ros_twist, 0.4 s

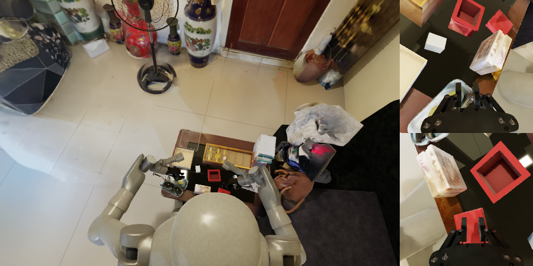R 311 -106 100, -6 58 -81, 78 -48 -40, 18. L 347 149 130, -2 -68 -74, -87 -36 35, 17. Camera 69 42 1350, 42 1 -91, 6 -100 1

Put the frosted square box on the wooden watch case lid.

right_twist: {linear: {x: -0.043, y: 0.063, z: 0.012}, angular: {x: 0.30, y: 0.12, z: 0.39}}
right_gripper: {position: 0.017}
left_twist: {linear: {x: -0.061, y: -0.048, z: -0.028}, angular: {x: -0.05, y: 0.25, z: -0.59}}
left_gripper: {position: 0.017}
